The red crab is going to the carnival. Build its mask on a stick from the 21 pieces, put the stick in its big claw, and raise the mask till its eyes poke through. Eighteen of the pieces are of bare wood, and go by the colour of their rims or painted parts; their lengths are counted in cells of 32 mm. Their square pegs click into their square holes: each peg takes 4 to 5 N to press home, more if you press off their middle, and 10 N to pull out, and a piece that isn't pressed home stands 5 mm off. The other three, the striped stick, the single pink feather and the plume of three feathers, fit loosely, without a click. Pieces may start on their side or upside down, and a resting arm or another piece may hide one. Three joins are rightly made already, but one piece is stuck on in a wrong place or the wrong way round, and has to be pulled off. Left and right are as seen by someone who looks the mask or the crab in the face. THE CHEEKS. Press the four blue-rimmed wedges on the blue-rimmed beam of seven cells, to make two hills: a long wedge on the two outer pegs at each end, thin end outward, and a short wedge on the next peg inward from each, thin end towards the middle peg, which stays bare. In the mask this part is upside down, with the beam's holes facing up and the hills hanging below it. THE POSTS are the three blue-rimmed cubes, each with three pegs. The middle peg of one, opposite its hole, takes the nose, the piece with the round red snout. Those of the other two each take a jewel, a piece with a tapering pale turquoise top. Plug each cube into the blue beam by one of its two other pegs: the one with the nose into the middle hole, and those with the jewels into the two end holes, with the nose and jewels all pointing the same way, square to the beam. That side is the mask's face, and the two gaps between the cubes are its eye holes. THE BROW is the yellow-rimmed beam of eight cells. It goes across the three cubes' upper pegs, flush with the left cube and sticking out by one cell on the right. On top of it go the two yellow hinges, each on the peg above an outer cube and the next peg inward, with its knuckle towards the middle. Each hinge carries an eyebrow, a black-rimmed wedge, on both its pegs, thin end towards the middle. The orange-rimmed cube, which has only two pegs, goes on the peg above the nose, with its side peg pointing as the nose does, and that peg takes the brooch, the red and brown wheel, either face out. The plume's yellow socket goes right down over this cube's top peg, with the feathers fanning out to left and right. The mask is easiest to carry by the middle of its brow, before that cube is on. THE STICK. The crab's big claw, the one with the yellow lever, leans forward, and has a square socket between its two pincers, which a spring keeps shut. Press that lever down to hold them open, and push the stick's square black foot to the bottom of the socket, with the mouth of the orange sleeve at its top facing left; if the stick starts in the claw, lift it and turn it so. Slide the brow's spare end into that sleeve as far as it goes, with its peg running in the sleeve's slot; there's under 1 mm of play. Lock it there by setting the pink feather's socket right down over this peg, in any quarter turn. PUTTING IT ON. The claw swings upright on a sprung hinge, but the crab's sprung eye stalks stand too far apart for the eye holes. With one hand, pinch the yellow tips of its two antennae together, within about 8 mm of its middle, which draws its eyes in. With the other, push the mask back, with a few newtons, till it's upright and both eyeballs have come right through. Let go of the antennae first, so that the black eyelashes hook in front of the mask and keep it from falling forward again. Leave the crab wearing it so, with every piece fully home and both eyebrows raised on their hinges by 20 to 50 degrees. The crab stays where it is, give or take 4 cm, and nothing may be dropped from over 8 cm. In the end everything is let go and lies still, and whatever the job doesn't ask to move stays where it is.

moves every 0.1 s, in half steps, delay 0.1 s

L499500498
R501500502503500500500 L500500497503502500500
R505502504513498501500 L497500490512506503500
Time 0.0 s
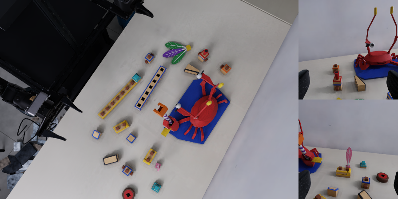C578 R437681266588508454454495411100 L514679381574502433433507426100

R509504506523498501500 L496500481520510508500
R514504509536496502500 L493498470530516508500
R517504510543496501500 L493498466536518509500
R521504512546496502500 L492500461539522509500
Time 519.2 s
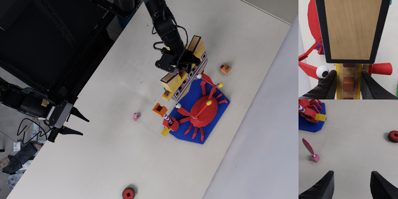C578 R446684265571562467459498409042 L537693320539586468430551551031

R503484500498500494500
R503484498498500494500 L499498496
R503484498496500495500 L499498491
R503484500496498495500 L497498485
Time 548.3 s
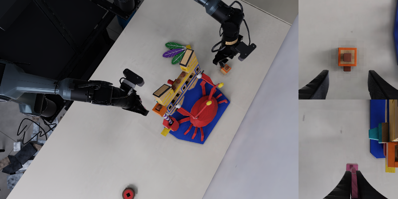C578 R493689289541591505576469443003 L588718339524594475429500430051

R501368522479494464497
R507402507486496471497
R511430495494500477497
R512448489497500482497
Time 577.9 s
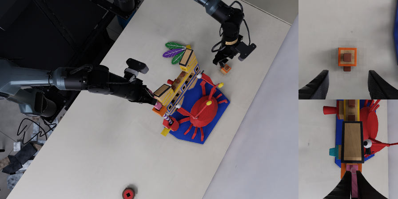C578 R504675290560580498569447451003 L588718339524594475429500430051

R500504493
R504502495
R506504498
R507506503
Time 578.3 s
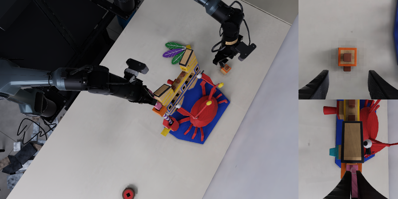C578 R504675290559580498570448451003 L588718339524594475429500430051

R504508505
R500510507
R496510505
R493510500
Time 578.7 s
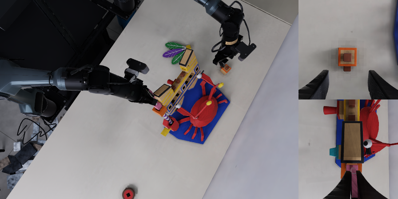C578 R504675290559581498570448451003 L588718339524594475429500430051

R498512497
R503512498
R503512498
R503510498
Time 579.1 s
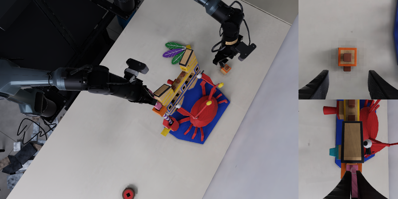C578 R504675290560580498569447451003 L588718339524594475429500430051

R503510498
R503510498
R503510498
R503510498
R502510499
R502510499
R502510499
R502510499
R502510499
R502510499
R502510499
R503514498
R504518495498500504497
R505522494
R506526491
R504526492
R504526492497500502497
R504526492498500504497
R506524491501500504497
R506524491499500506497
R507524493496502508497
R505522494496502505497
R504520495498500504497
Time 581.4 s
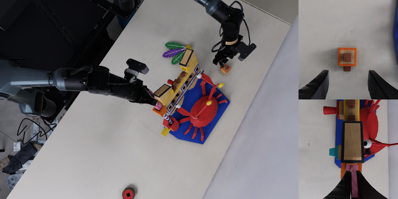C578 R504675290559580498570447451003 L588718339524594475429500430051

R503518498
R503516498
R503516498
R503518498
R503518498
R503518498
R503518498
R503518498
R503516498
R503516498
R503518498
R503518498
R503516498
R503516498
R503518498
R502520496
R504524495
R503526493
R503528493
R501528494497500502497
R499530496494500499497
R500528493498498501497
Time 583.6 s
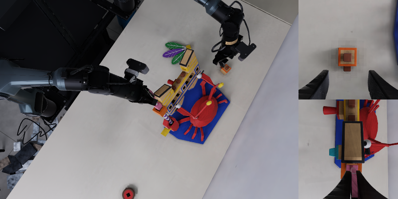C578 R504675290560580498569446451003 L588718339524594475429500430051

R502528489502496503497
R505526489504498509497
R506526491505500514497
R505528496501504514497
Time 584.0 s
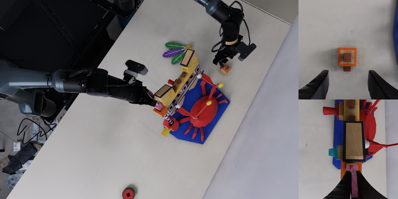C578 R504674289561579500569446452003 L588718339524594475429500430051

R504530499496506515497
R500532503493506510497
R498534504489504505497
R496528501495502504497
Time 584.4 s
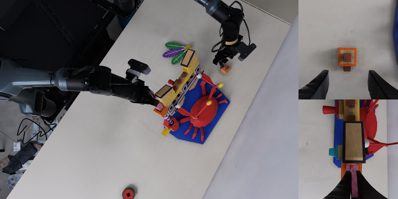C578 R505674289559581496569447451003 L588718339524594475429500430051

R496524498502498503497
R498520497
R498518497
R499518498
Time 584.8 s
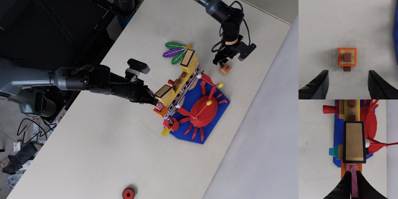C578 R505674289560580497569447452003 L588718339524594475429500430051

R499518498
R499520498
R499518498
R499518498
R499518498
R499520498
R499520498
R499518498
R499518498
R499520498
R499520498
R499518498
R499522498
R499526496
R498528494
R498532494
R496532495497500502497
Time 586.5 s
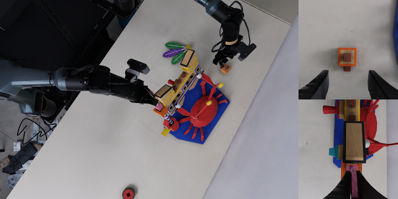C578 R505674289560580498569447452003 L588718339524594475429500430051

R495534496493500497497
R495532494500498500497
R497530490506496505497
R502528489508498514497
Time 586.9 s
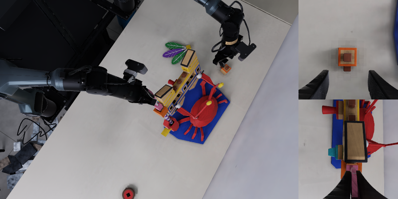C578 R504675289562578498568444453003 L588718339524594475429500430051

R503516493507502517497
R505512496502506516497
R506512501493510515497
R501516504490508507497
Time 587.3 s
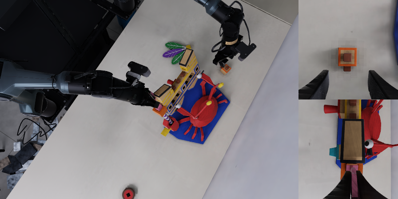C578 R505676289558582500572450452003 L588718339524594475429500430051

R495518506487508499497
R493514500496502498497
R495506496505498496497
R496504495
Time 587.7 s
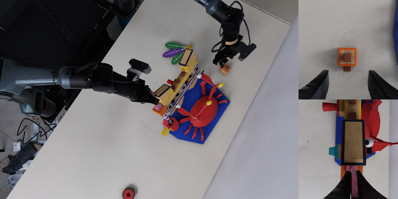C578 R505677289558581496570447452003 L588718339524594475429500430051

R496502498
hold
hold
hold
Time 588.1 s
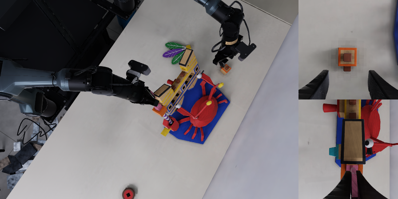C578 R505677289558581498571448452003 L588718339524594475429500430051

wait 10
R497502500 L504502499
R499500498 L506504498499496498500
R500500500500500500514 L509514496
R499500498500500500513 L511524492
R497500500500500500508 L510524493
R493488500 L505518494
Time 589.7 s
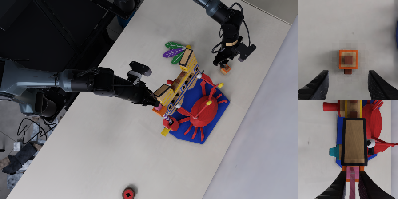C578 R505679289557582497571449452014 L589720339525594475429500429051

R487474502 L504506495
R481464504 L504500495
R468450503500502497500 L502498496
R456434500 L502500496
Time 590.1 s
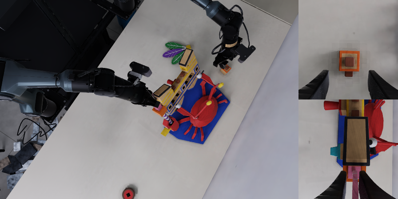C578 R505679289557582497571449452015 L589722338525594475429500429051

R444428491507510493500 L502500496
R441426483512518489500 L502498496
R439436470517530486500 L502500496
R436446465520536483500 L502500496
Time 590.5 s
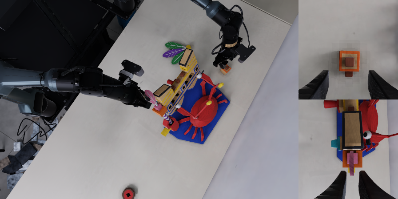C578 R499671286559581496567448446015 L589722338525594475429500429051

R434456463522538482500 L502500496
R437456464522538479500 L502500496
R437458464524538478500 L502500496
R436460465522540476500 L502500496
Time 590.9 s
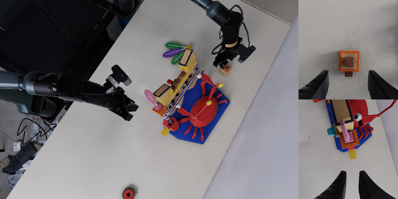C578 R488667279564576491548452427015 L590722338525594475429500429051

R433466469522540476500 L502498496
R433472472524538478500
R433478472524538478500
R431484473524538478500
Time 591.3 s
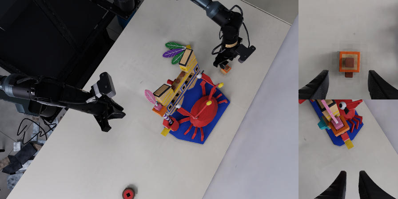C578 R480666274568572486528457414015 L590722338525594475430500429051

R429494477524538478500
R428500478524538478500
R429510480524538478500
R428514483524538478500
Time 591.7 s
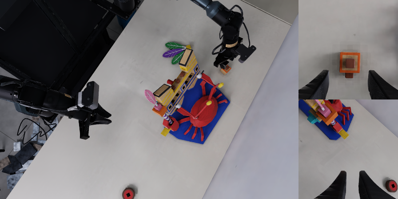C578 R467670269570568479502470405015 L590722338525593475430500429051

R430522484524538478500
R431524486522536479500
R451512491516526484500
R460508492513522483500
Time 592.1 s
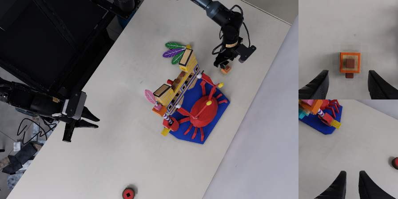C578 R458676267571566474482482403015 L590722338525593475430500429051

R463508492511520485500
R462510495511520485500
R469506498509516489500
R474502499508514487500
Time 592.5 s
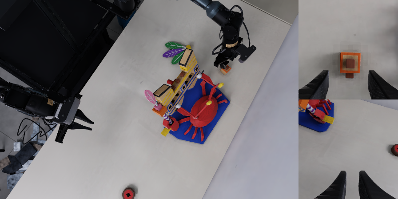C578 R452680266571564471470489405015 L590722338525593475430500429051

R479498498505512489500
R482498498503510490500
R482496498503508490500
R483496500503508490500
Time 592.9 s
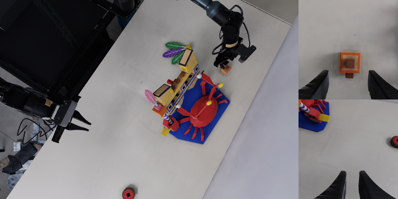C578 R450683265570564468463494407015 L590722338525593475430500429051

R486494501501506492500
R487492502501506492500
R488492501501504492500
R491490501500502493500
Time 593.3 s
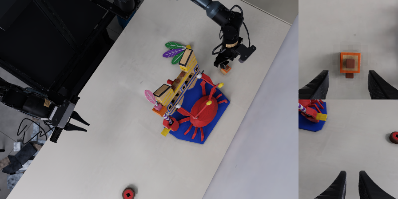C578 R447685265570563467459498409015 L590722338525593475430500429051

R494486502498500494500
R495484504498500494500
R497484502498500494500
R497484502498500494500
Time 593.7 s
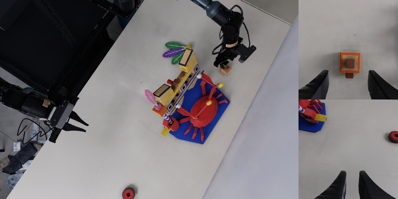C578 R447684265571562467459498409015 L590722338525593475430500429051

R497484502498500494500
R497484502
R498484504496500495500
R498488504
R497488502
R497490502
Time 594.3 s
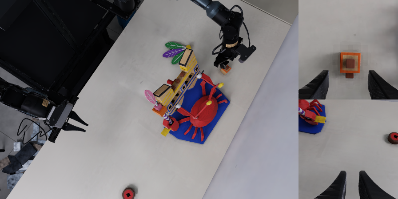C578 R447684264571562466458498409015 L590722338525593475430500429051

R497490502
R497490502
R497490502
R497490502
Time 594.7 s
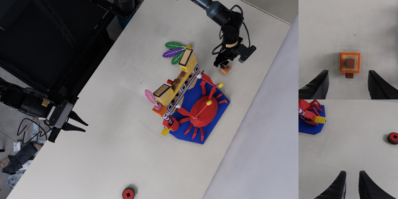C578 R447683264571561466458498409015 L590722338525593475430500429051

R497490502
R497492502
R498496501
hold
hold
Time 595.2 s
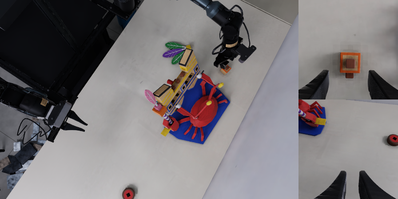C578 R447683265572560466458498409015 L590722338525593475430500429051

L498510494501502502500
L497518490501504502500
L499528488
L499530486501506502500
L502528486
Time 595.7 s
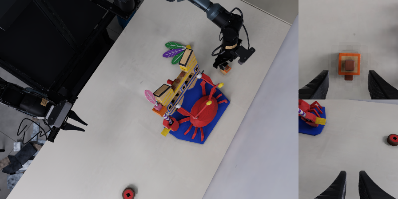C578 R447683265572560466458498409015 L590726338523594476429499429051

L505518487
L505512487
L507510485
L507512485
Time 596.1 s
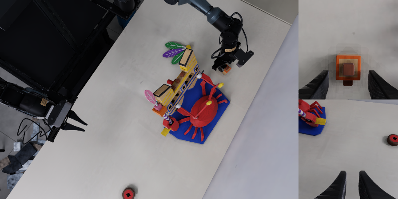C578 R447683265572560466458498409015 L590729337522595476429499430051

L505514487
L506512488
L506508488
L505502489
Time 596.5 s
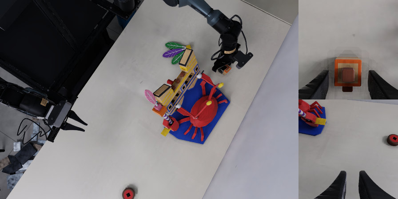C578 R447683265572560466458498409015 L591731336523595477429499430051

L503498490
L503496490498504497460
L503496490498504497460
L503496490496504498464
